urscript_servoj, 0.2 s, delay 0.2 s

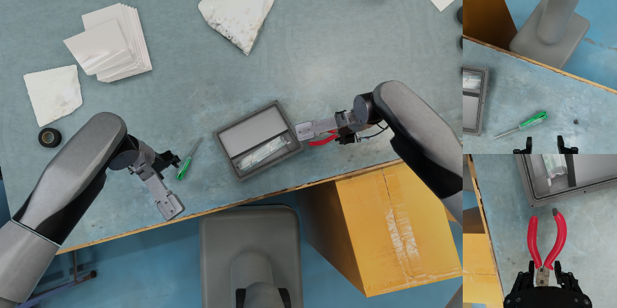R joints 95 35 -109 -71 15 22 77, 486 -218 79, -7 -2 -100, 98 20 -7, 33. L joints -118 46 139 -87 -24 -29 -67, 390 251 115, -20 -17 -96, -59 81 -3, 42. Camera 381 81 908, 6 0 -100, -2 -100 0
servoj([1.6521, 0.6065, -1.8991, -1.2317, 0.2584, 0.3918, 1.3515]) # right
rq_move(133) # right
servoj([-2.0578, 0.8005, 2.4191, -1.5171, -0.4225, -0.5033, -1.1614]) # left
rq_move(99) # left

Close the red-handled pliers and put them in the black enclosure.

servoj([1.7020, 0.4759, -1.9831, -1.2286, 0.3576, 0.3986, 1.3284]) # right
rq_move(255) # right
rq_move(95) # left
